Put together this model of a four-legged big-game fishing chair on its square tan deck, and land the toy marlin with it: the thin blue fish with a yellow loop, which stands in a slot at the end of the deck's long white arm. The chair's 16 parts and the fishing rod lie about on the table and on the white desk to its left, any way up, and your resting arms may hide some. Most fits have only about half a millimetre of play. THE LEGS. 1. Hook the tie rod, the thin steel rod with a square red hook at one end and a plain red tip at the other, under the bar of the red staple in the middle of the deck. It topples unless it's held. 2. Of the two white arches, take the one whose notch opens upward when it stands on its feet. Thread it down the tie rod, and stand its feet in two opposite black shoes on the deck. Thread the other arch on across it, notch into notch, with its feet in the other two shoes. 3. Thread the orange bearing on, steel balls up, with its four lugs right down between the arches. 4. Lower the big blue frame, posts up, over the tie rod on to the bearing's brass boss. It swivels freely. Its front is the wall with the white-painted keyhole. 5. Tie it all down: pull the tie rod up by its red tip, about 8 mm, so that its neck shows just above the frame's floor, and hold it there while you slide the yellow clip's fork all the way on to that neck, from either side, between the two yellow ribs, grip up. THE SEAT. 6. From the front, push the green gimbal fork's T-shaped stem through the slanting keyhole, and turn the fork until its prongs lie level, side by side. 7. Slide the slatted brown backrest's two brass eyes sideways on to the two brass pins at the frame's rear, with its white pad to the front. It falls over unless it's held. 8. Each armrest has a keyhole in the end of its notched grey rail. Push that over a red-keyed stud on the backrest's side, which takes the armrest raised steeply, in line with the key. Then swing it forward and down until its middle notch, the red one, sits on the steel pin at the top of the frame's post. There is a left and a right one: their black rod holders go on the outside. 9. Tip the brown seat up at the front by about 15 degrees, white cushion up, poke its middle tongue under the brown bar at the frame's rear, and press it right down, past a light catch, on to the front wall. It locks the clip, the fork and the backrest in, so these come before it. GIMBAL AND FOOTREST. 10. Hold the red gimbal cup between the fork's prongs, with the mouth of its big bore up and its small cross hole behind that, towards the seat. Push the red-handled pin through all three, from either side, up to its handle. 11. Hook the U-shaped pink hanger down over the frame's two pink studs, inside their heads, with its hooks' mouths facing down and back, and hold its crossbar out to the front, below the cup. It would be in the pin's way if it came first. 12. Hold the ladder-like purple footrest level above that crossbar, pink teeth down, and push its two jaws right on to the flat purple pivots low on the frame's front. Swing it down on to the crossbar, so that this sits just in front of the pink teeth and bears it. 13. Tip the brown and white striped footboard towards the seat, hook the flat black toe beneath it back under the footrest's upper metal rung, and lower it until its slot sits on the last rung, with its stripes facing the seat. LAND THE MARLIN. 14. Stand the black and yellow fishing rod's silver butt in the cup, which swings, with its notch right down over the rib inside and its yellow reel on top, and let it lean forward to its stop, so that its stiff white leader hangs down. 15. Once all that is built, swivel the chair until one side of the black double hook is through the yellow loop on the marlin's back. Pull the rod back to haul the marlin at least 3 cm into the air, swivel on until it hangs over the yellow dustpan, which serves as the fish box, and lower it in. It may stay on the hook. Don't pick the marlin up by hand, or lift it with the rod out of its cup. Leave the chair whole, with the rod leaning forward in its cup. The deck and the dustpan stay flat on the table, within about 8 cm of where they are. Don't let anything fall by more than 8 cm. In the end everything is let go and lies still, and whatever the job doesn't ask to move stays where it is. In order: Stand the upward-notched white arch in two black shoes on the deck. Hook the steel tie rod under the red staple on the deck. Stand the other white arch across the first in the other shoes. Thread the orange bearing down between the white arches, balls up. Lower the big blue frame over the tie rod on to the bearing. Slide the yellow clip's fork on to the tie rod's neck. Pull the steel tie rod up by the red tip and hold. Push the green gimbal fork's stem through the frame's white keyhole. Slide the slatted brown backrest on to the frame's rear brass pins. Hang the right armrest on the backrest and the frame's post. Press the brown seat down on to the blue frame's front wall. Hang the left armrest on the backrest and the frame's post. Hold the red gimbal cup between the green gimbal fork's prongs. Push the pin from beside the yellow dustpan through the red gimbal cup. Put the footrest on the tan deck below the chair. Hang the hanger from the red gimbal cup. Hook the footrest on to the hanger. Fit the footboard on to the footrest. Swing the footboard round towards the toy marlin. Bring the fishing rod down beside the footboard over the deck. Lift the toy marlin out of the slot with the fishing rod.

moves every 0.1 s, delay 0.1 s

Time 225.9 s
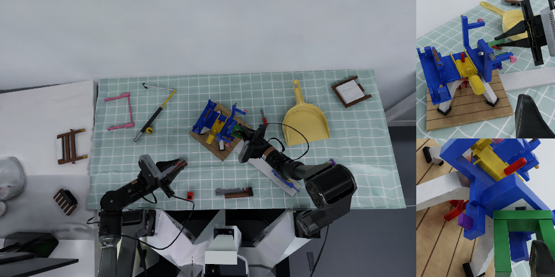C572 R517737335441534573534429561010 L465703294574537556560501420022

R500502501481500509492
R500502501481499509492
R500503501481500509492
R499502500481499509492
R500503500480500510492
